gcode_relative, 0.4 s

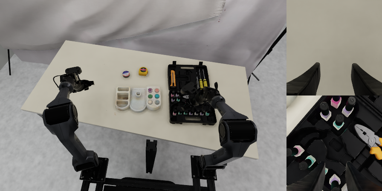R 331 -235 97, 30 18 -94, 58 -81 3, 26. L 415 386 136, 36 9 -93, 24 -97 0, 39. Camera -132 15 962, 51 1 -86, 0 -100 -2

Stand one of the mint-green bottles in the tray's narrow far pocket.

T1 G91 G1 X-11.3 Y-55.0 Z2.3 A2.1 B-3.9 C1.3 S25.0
T2 G91 G1 X0.0 Y0.0 Z0.0 A0.0 B0.0 C0.0 S39.9
